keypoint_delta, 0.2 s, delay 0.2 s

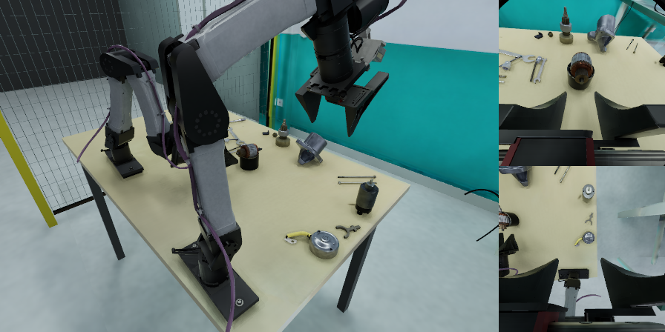R 168 211 508, 38 88 30, 64 -2 -77, 87. L -64 467 802, 83 15 54, 56 -13 -82, 57. Camera 529, 0 53 85, 100 0 0

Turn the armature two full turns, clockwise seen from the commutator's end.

R500500500497500504502500496 L501496498482442540515547465
